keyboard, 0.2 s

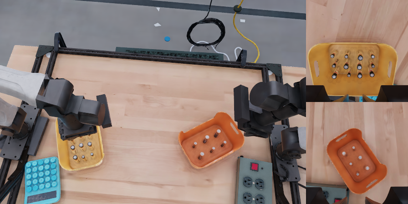R 295 773 293, -45 89 5, 11 0 99, 32. L -240 825 291, 5 100 2, 24 1 -97, 26. Camera 967, 2 90 44, 100 -2 0

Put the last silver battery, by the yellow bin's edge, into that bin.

R> x1 L> d1
